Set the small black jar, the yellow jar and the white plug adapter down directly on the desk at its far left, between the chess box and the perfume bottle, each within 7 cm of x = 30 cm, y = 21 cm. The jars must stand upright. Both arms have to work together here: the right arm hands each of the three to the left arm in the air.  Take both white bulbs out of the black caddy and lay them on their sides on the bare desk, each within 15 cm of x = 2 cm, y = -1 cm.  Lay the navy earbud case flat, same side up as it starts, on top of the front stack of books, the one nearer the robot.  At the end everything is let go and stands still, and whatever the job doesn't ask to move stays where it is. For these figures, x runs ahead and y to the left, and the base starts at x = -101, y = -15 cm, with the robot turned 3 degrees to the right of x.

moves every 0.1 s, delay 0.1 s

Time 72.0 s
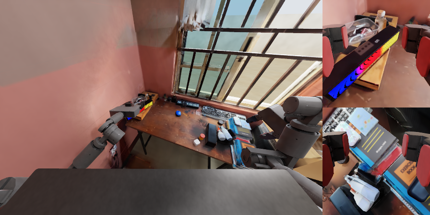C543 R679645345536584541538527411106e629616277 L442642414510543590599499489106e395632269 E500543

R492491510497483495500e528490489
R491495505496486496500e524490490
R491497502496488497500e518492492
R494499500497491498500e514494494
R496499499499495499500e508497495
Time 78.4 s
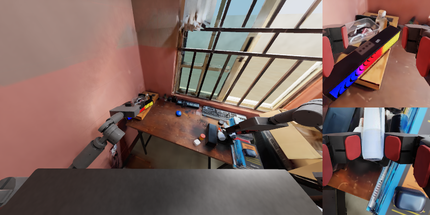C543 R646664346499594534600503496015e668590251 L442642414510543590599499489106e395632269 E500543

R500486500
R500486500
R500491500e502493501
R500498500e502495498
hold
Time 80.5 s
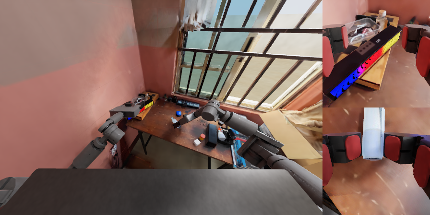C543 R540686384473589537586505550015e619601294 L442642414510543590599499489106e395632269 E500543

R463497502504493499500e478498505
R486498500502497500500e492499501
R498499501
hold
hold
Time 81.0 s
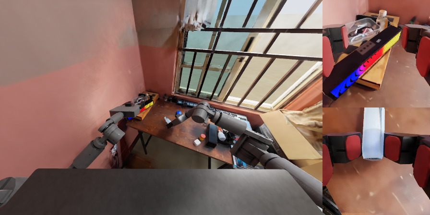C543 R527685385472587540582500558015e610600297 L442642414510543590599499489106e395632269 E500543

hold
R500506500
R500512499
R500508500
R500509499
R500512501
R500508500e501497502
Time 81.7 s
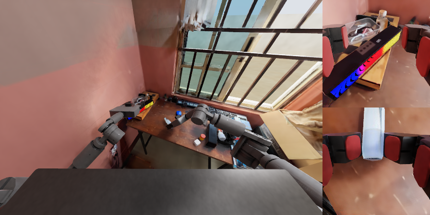C543 R527689386472587540582500557015e610601296 L442642414510543590599499489106e395632269 E500543

R500506499e502495503
R500508500
R500504500
R501499499
R503493497500500500540
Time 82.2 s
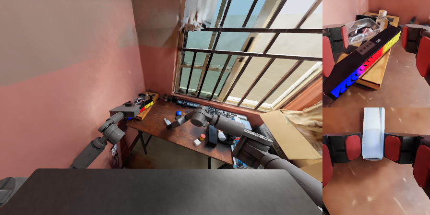C543 R527692386472587540582500558015e611601296 L442642414510543590599499489106e395632269 E500543

R504490495500501500540
R504489495500501500540
R504489495500500500540e507493503
R505489495500500499540e507493503
R504488496500500500529
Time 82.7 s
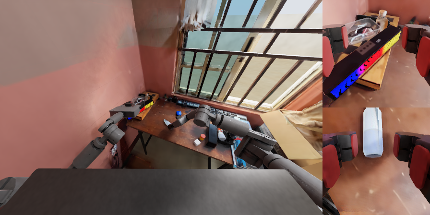C543 R529687383472587541582500557088e614600296 L442642414510543590599499489106e395632269 E500543

R502488498500500500512
R501488500
R501488500
R500488500
R500488500
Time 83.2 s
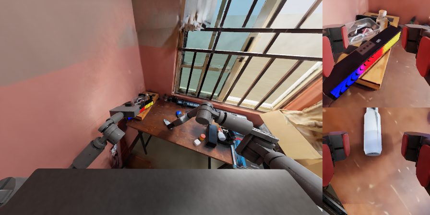C543 R530681382472587540582499557106e615597297 L442642414510543590599499489106e395632269 E500543

R500488500
R500493500
Re497503499
Re497504498
hold
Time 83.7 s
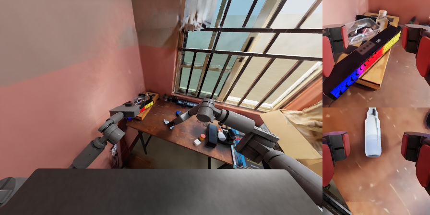C543 R529677382472587540582500557106e615596298 L442642414510543590599499489106e395632269 E500543

hold
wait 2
R506500500499501500500e502500499
R522497502498505500500e507502497
R543494502496510500500e515504494
R565493500494514501500e523505491
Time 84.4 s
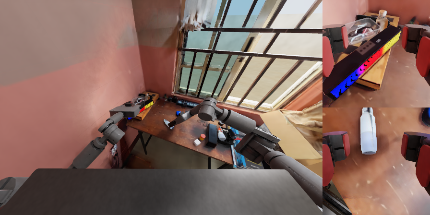C543 R536676382474588540585501553106e617597297 L442642414510543590599499489106e395632269 E500543

R582491497492517501500e528506488
R597490490491520501500e531506485
R601489480490521501500e533507482
R604487472490522501500e532506480
R602488463490521501500e532506477
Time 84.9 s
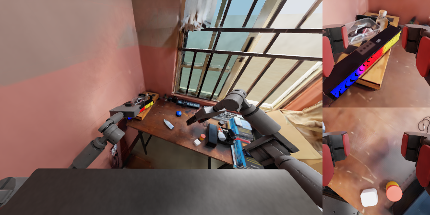C543 R583670377485593533597509521106e632600289 L442642414510543590599499489106e395632269 E500543

R598488455491521502500e531506476
R588489451492519502500e528505476
R575489452492517502500e524503478
R560490457494514502500e519501483
R542493466496510501500e514501486
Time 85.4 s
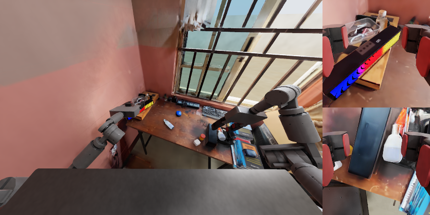C543 R628664353491597523598513484106e646602278 L442642414510543590599499489106e395632269 E500543

R524496479497506501500e508500492
R509498491e503500498
R501500498
hold
hold
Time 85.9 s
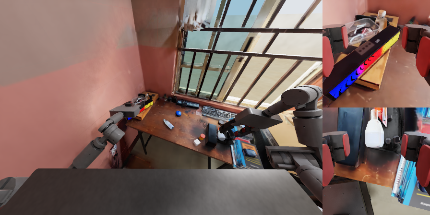C543 R637663345491598520596514476106e649602275 L442642414510543590599499489106e395632269 E500543

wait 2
R499502501498499500495
R497505503496499501495
R496508504496500501493
R496511504496500501493
R497512503498499500496e503496499
R498513503500499500493e506499494
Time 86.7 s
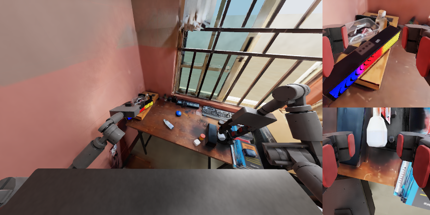C543 R635667346489598514596514477076e647601278 L442642414510543590599499489106e395632269 E500543

R499507502500500500511
R499509501499500500495
R498512502
R499507502501500500510
R499509501
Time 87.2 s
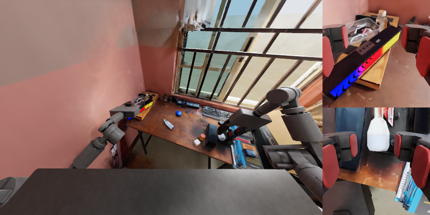C543 R634672347489598513596514477078e648601276 L442642414510543590599499489106e395632269 E500543

R498512502
R499508501500500500511e505497496
R499508501e506497495
R500512501
R499511501500500500510
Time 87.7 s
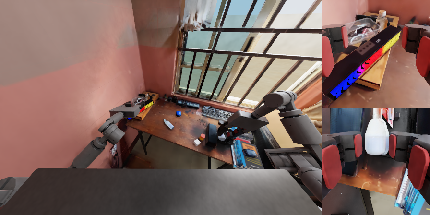C543 R634677348489598514596514477069e649602274 L442642414510543590599499489106e395632269 E500543

R499509501
R499508501500500500493
R499508501500500500493
R499506501499500500493e504496498
R498507501499500500493e505496498
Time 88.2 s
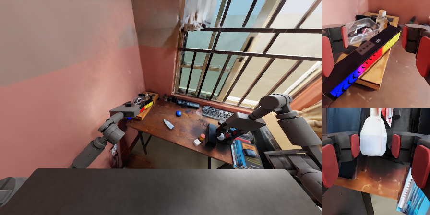C543 R633680349489598514596514477058e649603273 L442642414510543590599499489106e395632269 E500543

R500500500500500500495
R500500500500500500493
R498500495499501501493
R499496498500500500493
R500493500500500500493
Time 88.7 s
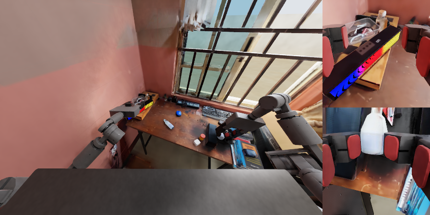C543 R633680348490599513596513477025e650602273 L442642414510543590599499489106e395632269 E500543

R500489500500500500495
R500487500500500500496
R501487500500500500495
R501487501500500500496
R500487500
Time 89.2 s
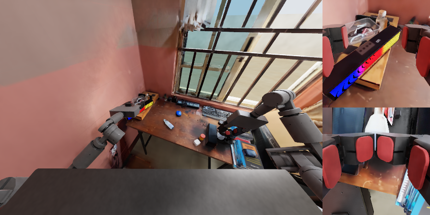C543 R633675349490599513597513478002e650600275 L442642414510543590599499489106e395632269 E500543

R499486500
R500487500
R500487500
R500487500500500500507
R500487501
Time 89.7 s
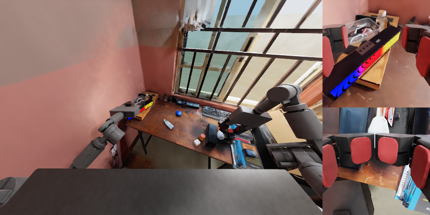C543 R633668349490599513597513478001e650597278 L442642414510543590599499489106e395632269 E500543

R500487501
R500493500
hold
hold
hold
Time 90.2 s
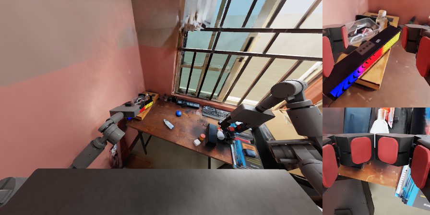C543 R633663349490598514597513478001e650595279 L442642414510543590599499489106e395632269 E500543

R500500500500500500540
R500500500500500500540
R500500500500500500540
R500500500500500500540
R500500500500500500540
R500500500500500500528
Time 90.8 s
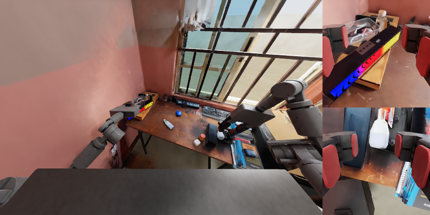C543 R633663349490598514597513478087e650595279 L442642414510543590599499489106e395632269 E500543

R500500500500500500515
hold
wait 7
R500503501498502500495
R500507501497503499495
R500508502497503499493
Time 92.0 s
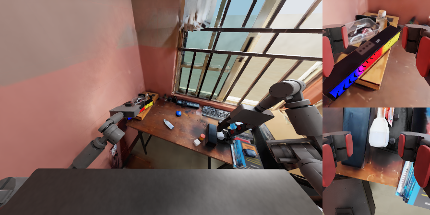C543 R633665349490599512596513476099e649594280 L442642414510543590599499489106e395632269 E500543

R500508502496503499493
R501508502496503499493
R500508502497502500493
R500508502497502500512
R500509502497502499493
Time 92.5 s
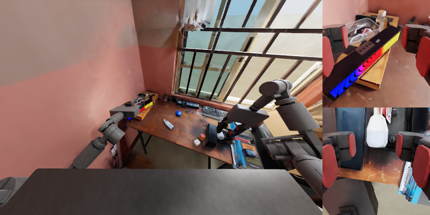C543 R633669349491599505595510470077e646593284 L442642414510543590599499489106e395632269 E500543

R499507501498502499506
R499506501
R500506501
R500506500499500500505
R499506500499500500514
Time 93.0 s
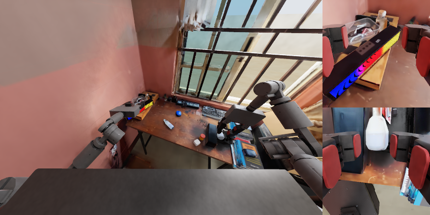C543 R633672350492600503594509467071e644593286 L442642414510543590599499489106e395632269 E500543

R499504501
R500504500500500500505
R500504500500500500514
R500504500e496505500
R500504500500500500506e496505501
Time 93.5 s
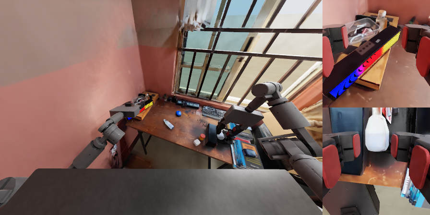C543 R633675350492600503594508467066e644594286 L442642414510543590599499489106e395632269 E500543

R499504500500500500512
R500504500
R500504500500500500508
R500503500500500500511
R500503500
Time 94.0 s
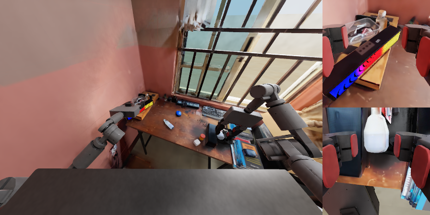C543 R633677350492600503594508467071e643596285 L442642414510543590599499489106e395632269 E500543

R499504501500500500508
R500504500500500500509
R500503500
R500501500500500500507
R500500500500500500510
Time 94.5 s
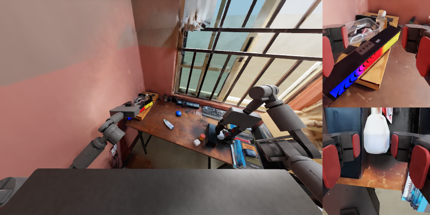C543 R632679350492600503594508467073e643596285 L442642414510543590599499489106e395632269 E500543

hold
R500500500500500500510
R500500500500500500508
hold
R500499500500500500511
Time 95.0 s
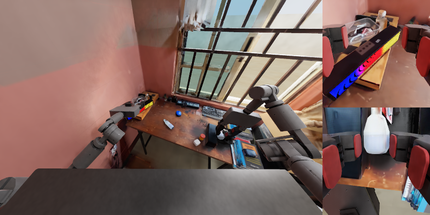C543 R632679350492600503594508467068e643596285 L442642414510543590599499489106e395632269 E500543

R500500500500500500508
hold
R500500500500500500511
R500499500500500500507
hold
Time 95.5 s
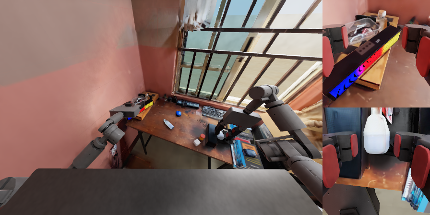C543 R632679350492600503594508467068e643596285 L442642414510543590599499489106e395632269 E500543

R500500500500500500513
hold
hold
R500500500500500500512
R500500500500500500505
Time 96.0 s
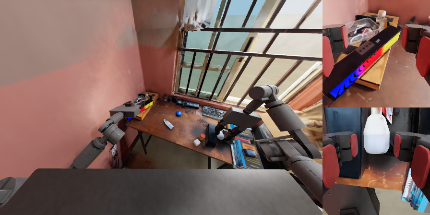C543 R632679350492600503594508467077e643596285 L442642414510543590599499489106e395632269 E500543

hold
R500500500500500500512
R500500500500500500505
hold
R500500500500500500513
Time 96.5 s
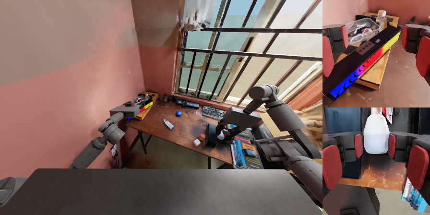C543 R632679350492600503594508467068e643596285 L442642414510543590599499489106e395632269 E500543

hold
hold
R500500500500500500512
hold
hold
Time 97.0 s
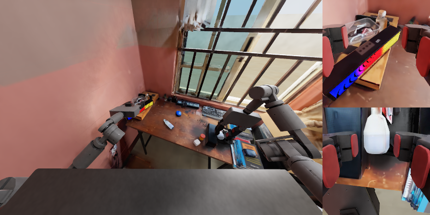C543 R632679350492600503594508467066e643596285 L442642414510543590599499489106e395632269 E500543

R500500500500500500512
hold
hold
R500500500500500500513
hold
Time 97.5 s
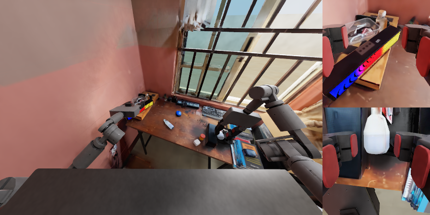C543 R632679350492600503594508467077e643596285 L442642414510543590599499489106e395632269 E500543

hold
R500500500500500500512
hold
hold
R500499500500500500513
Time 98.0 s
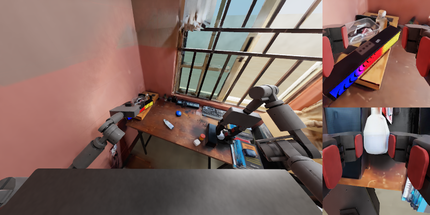C543 R632679350492600503594508467067e643596285 L442642414510543590599499489106e395632269 E500543

hold
hold
R500500500500500500517
hold
hold
